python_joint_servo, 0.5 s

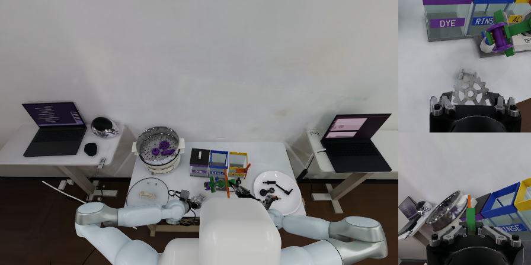R joints 22 17 -103 119 109 34 -10, 452 -130 261, 76 63 -17, 40 -66 -64, 14. L joints 0 -34 70 -125 -108 14 -50, 392 75 125, 45 -29 -85, -33 -93 14, 70. Camera -68 36 1339, 64 1 -77, 1 -100 -1
right.servo_j([0.377, 0.291, -1.804, 2.084, 1.908, 0.591, -0.171])
right.gripper.move(0.014)
left.servo_j([-0.007, -0.593, 1.220, -2.173, -1.879, 0.242, -0.876])
left.gripper.move(0.070)

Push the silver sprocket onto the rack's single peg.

right.gripper.move(0.000)
left.servo_j([-0.021, -0.459, 1.199, -2.220, -1.495, 0.105, -0.377])
left.gripper.move(0.029)
